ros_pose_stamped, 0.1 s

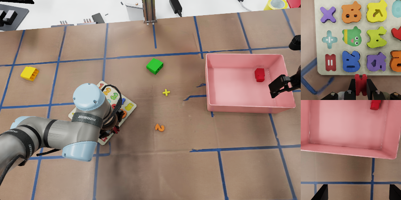R 427 -410 251, 0 0 -100, 0 -100 0, 87. L 407 165 46, 0 1 -100, 77 -63 -1, 19. Camera 186 -21 808, 41 4 -91, -4 -100 -6
right_pose: {position: {x: 0.4266, y: -0.4103, z: 0.2513}, orientation: {x: 1.000, y: 0.000, z: -0.002, w: 0.001}}
right_gripper: {position: 0.0875}
left_pose: {position: {x: 0.4072, y: 0.1650, z: 0.0457}, orientation: {x: -0.904, y: -0.428, z: -0.001, w: 0.003}}
left_gripper: {position: 0.0188}

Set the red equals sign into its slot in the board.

right_pose: {position: {x: 0.4264, y: -0.4104, z: 0.2514}, orientation: {x: 1.000, y: 0.000, z: -0.002, w: 0.001}}
right_gripper: {position: 0.0876}
left_pose: {position: {x: 0.3817, y: 0.2188, z: 0.0319}, orientation: {x: -0.903, y: -0.429, z: -0.003, w: 0.002}}
left_gripper: {position: 0.0000}
